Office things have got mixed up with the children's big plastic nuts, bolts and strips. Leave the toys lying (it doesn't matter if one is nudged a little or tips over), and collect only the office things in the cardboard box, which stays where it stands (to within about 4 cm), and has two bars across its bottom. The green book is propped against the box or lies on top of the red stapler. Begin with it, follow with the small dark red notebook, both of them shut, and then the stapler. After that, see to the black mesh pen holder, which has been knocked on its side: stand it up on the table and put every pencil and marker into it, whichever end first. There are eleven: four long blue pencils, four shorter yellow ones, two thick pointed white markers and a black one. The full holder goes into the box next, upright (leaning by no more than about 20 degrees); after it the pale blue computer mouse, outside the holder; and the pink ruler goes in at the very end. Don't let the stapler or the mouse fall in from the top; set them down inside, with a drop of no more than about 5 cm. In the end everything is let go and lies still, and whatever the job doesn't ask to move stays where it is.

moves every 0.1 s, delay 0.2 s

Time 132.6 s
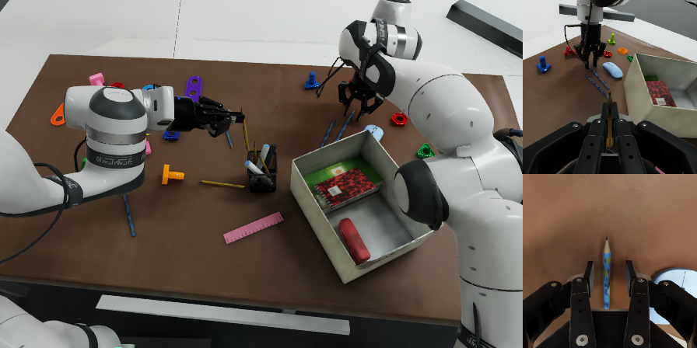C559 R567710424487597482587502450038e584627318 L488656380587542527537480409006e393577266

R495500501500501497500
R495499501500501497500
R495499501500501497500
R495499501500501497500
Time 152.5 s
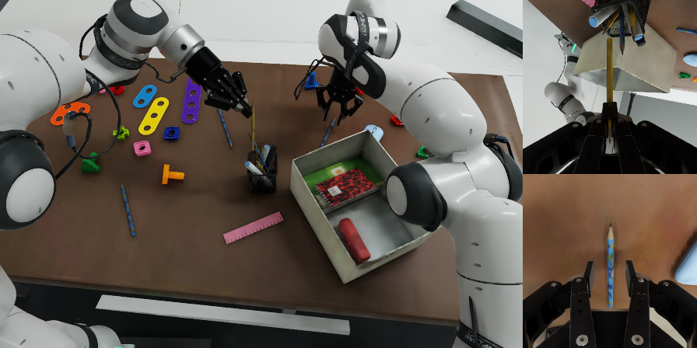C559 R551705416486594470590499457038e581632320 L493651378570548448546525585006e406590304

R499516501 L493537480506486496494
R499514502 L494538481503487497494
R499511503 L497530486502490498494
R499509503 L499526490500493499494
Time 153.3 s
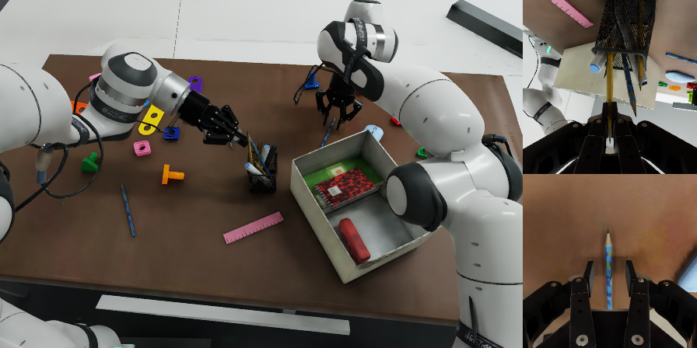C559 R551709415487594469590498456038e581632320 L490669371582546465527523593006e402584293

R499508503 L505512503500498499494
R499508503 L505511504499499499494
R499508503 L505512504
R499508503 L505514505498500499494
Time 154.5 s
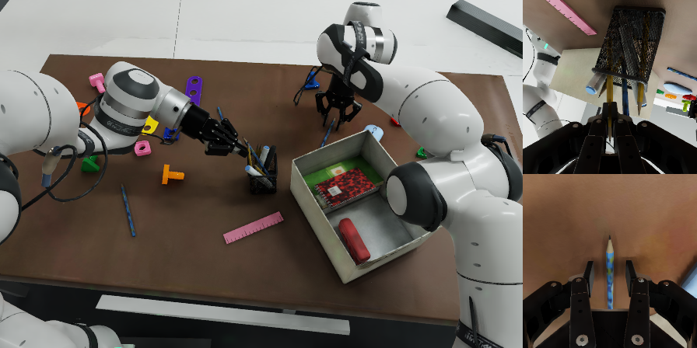C559 R551711415486594470590499457038e581632320 L490676369584543466523530593006e403584295

R500504500 L504503506
R500504500 L504502506
R500504500 L503500505
R500504500 L503499503
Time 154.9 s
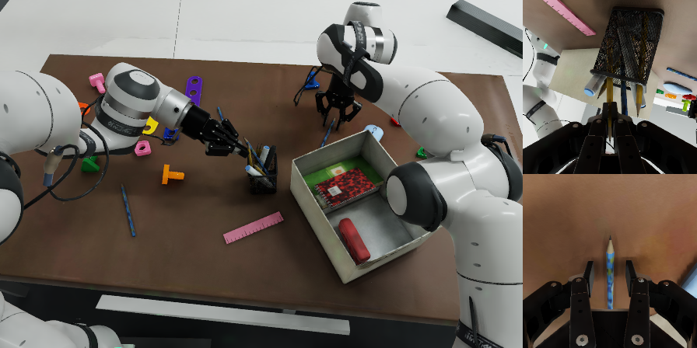C559 R551711416486594470590499457038e581632320 L490677369584543466523529593006e403585295

R500504500 L502499501
R500504500
R500504500
R500504500
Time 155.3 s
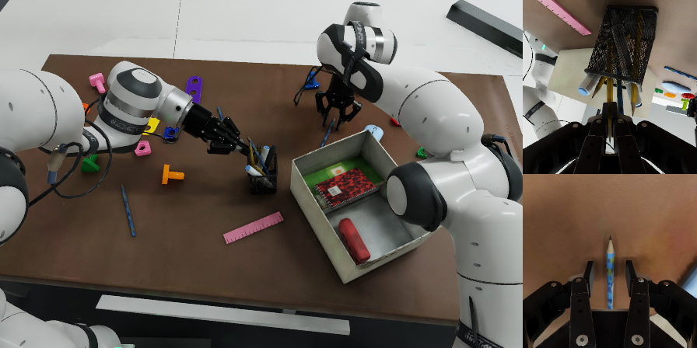C559 R551711416486594470590499457038e581632320 L491677370584543466524528593006e404585297

R500504500
R500504500
R500504500
R500504500
R500504500
R500504500
R500502500500500501462
R500501500500500501462
R500501500500500501463 L499500499499500500515
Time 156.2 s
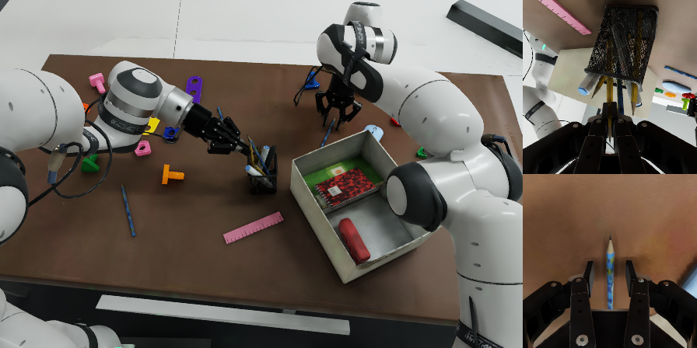C559 R551711416486594470590499457038e581632320 L491677370584542466524528593006e404585297

R503502497499500500477 L499500499499500500515
R503502497498500500493 L499500499499500500515
R503502496498500500494 L499500499499500500505
R503492496498500500494 L489492498
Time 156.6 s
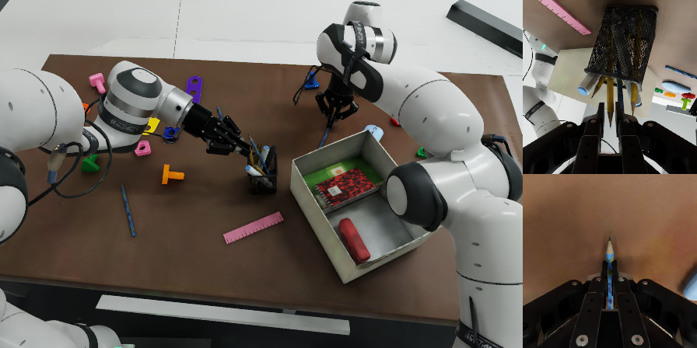C559 R550711417486595471590501457006e581632320 L491677371584542466524528593018e404585297

R503483496498500500494 L478483498
R502468496 L471482498
R501454496 L466482496
R500444496 L466487493
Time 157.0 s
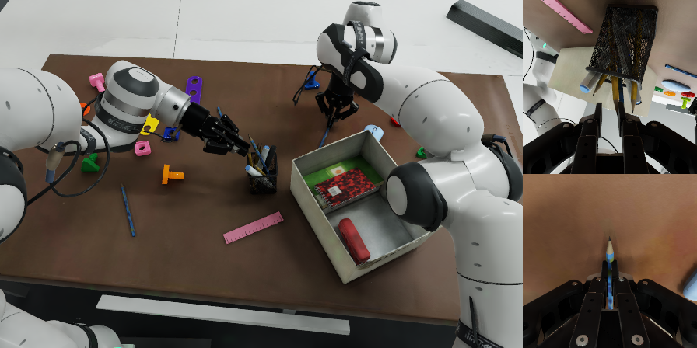C559 R550710416486595471590501457006e581632320 L489675371585541466524529593021e403585296

R498443496501498502494 L463494489501502503500
R496448496503495504494 L460499486501502503500
R493452493506490507494 L459503485504507505500
R492452490508486511494 L459505485508511506500
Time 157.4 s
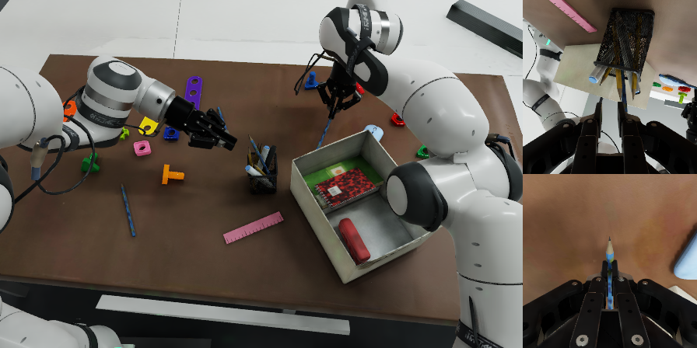C559 R550699417485595472591502459006e581631319 L481672372585540466523529593021e400584295

R490452487510483513494 L459506486511516507500
R489451482511482515494 L459507487513519508500
R485452479511482516494 L458507490514521508500
R483453477511482516494 L457508492515522509500
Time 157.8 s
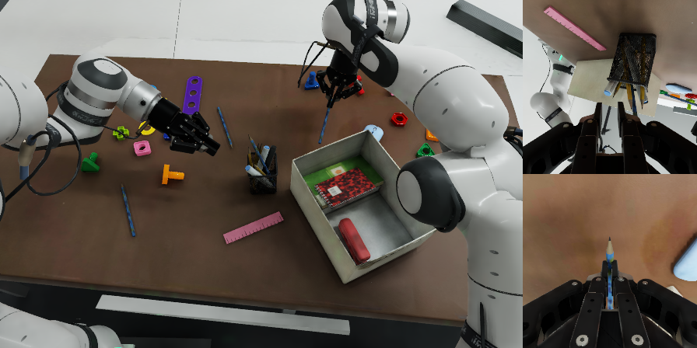C559 R547690420481596481595514473006e582621315 L470674369580546461531524592021e398583294

R480456477511482516494 L456509494515522509500
R478459478511482517494 L456510494515522509500
R476462479511482517494 L456510494515522508500
R475464480511482517494 L456510494515522508500
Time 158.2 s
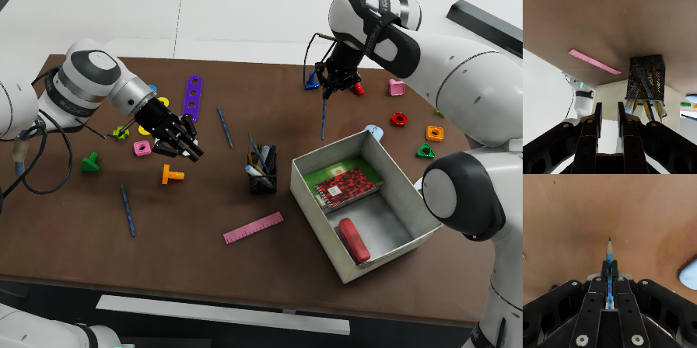C559 R541679418471595490596529496006e585607307 L459677367568557454548514587021e397583293

R474466480512482517494 L455510494515522509517
R473467480512482517494 L455509494515522509517
R472467479512482517494 L455508494515522509516
R473467479512482517494 L455508495516521509500
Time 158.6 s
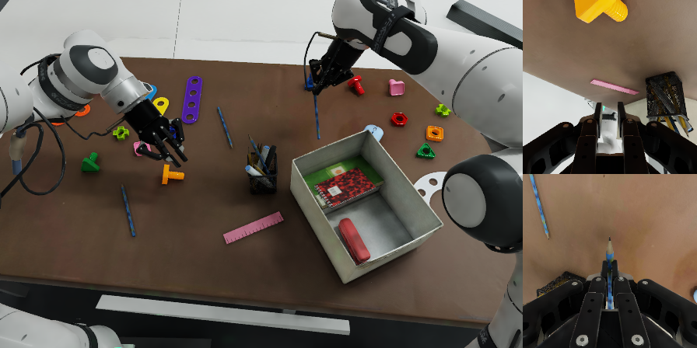C559 R533672415459591496589541519006e587600301 L447682365553568450564506576027e396583293

R474466478513482517494 L454510495516521509500
R475466477513482517494 L454511494516521509500
R477466475513482516494 L454512491516521509500
R478465474513482516494 L455512490516521509500
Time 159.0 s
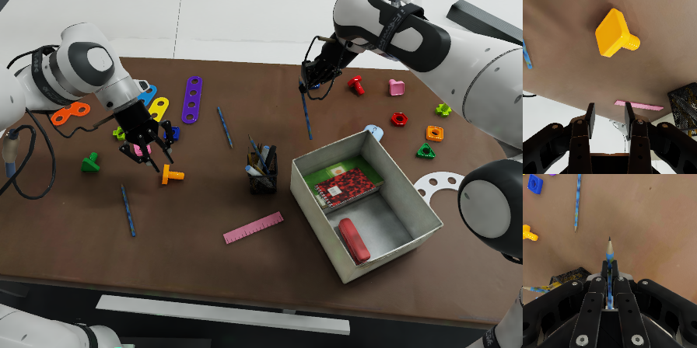C559 R524666411446584499576549543006e589595297 L436685365537579451579501562037e396582290

R479464472513482516495 L457512489515519508500
R480464472513482517494 L459511489514518507500
R482464470513482517494 L459512488510513505500
R484464469513482517494 L458513488507508503500
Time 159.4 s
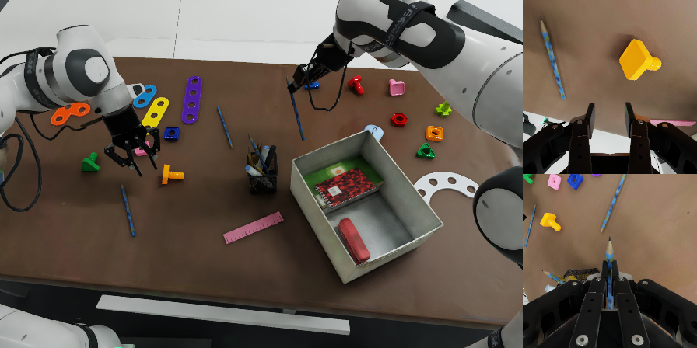C559 R516660406435576499558551564006e590592292 L424689364523587456589500546037e394580286

R486464468513482517494 L456515489504504502500
R487463466513482517495 L455517491503503502500
R489463463513482517495 L457520492503503502500
R491462461513481517494 L460521492503503502500
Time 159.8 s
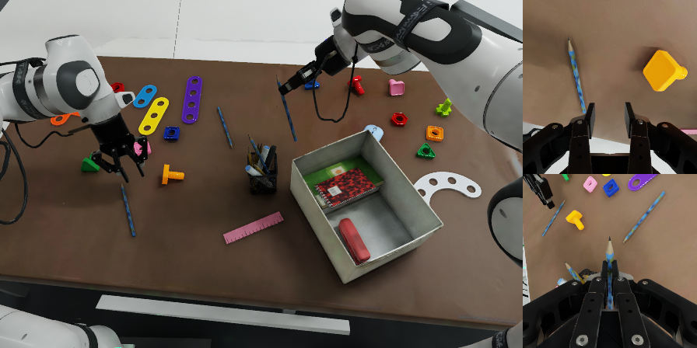C559 R510655399426567496537547580006e591589288 L415693361519589459592499540037e393579283

R492462460513481517494 L469527493502503503500
R492461460513480518494 L476532495502503503500
R492462460513480518495 L484530497502503503500
R492462461513481518494 L488527499501503503500
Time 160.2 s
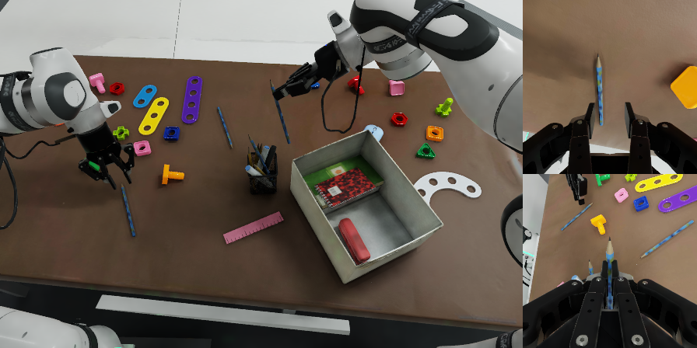C559 R506650390418557490515537592006e592586284 L406699360519590460592498540037e391579283

R495467470509487514495 L490518500501503503500
R495469472508488513494 L491513502501503502500
R495470473507489512494 L492510502501503502500
R495471473507489512494 L492508502501503502500
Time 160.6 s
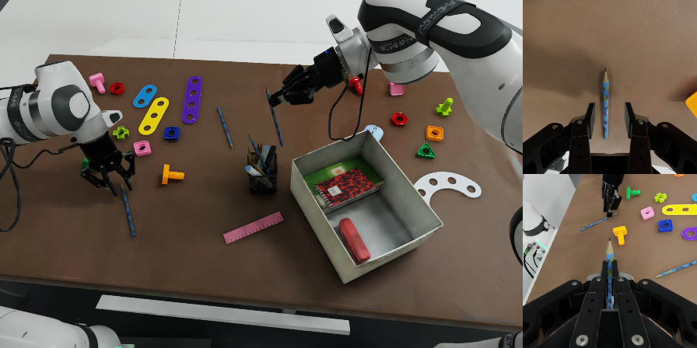C559 R504646382414549482494526596006e593585282 L404706359519590460592499540037e392580285

R497472478506491511494 L492508502501502502500
R499476481505492510494 L493507502502502502500
R500479484504492510495 L493507502502502502500
R500481486504493510495 L493506501502503501500
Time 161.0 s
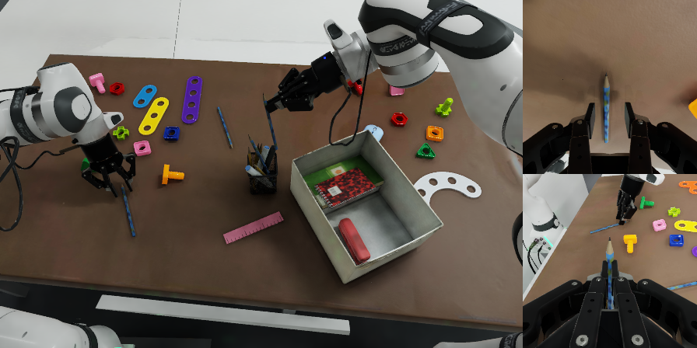C559 R502644377413544477483518597006e593584281 L404708359518590460592499540037e392580287

R499482487504493511494 L493506500501503501500
R499483489503493511494 L493506501501502501500
R499481492502495509495 L494507501
R499479495500497508495 L494508501
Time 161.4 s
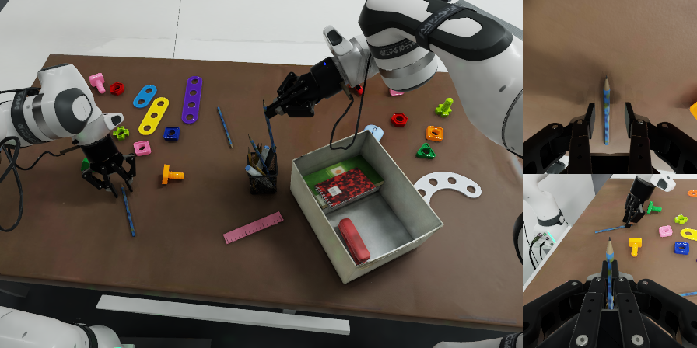C559 R502646373413542473476512596006e593584281 L404708359518590460592499540037e392580287

R499477497499498507495 L494507501
R499476498499498507494 L494506501
R499476498499498507495 L494505502
R500476498499498507494 L494504502
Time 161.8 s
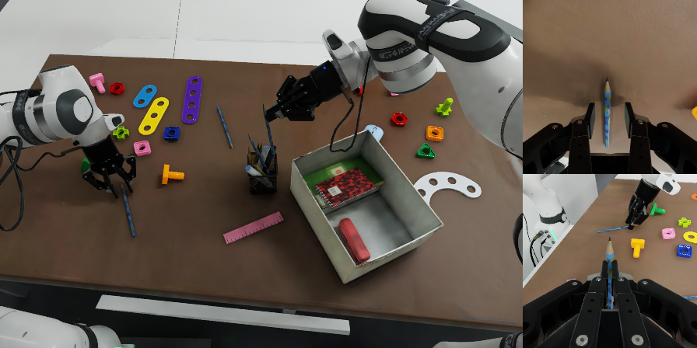C559 R502647372414542472474510596006e593584281 L403709359518590460592499540037e392581287

R501479499499499506495 L495503501
R501485501499499504495 L496502500
R500491500 L497501500
R498497500
